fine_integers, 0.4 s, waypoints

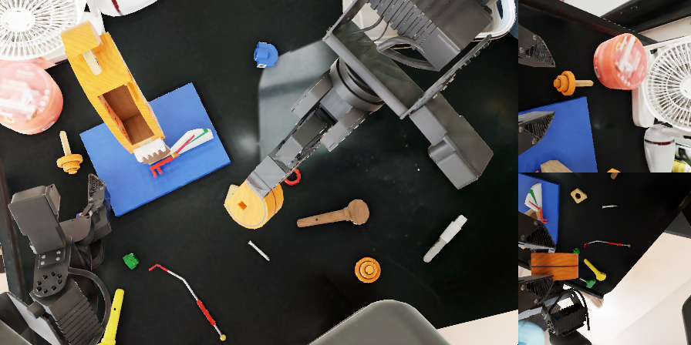R 277 -52 320, -13 61 -78, -26 74 62, 32. L 436 186 65, 72 -14 -68, -20 -98 -1, 55. Camera 190 1 928, 16 -8 -98, -46 -89 0
27740,-5186,32049,4465,-28965,-10326,3176,43580,18597,6523,28021,-2829,12258,5464

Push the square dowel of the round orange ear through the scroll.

27736,-5186,32041,4480,-28976,-10310,0,49127,18456,3281,27966,-2267,11964,5565
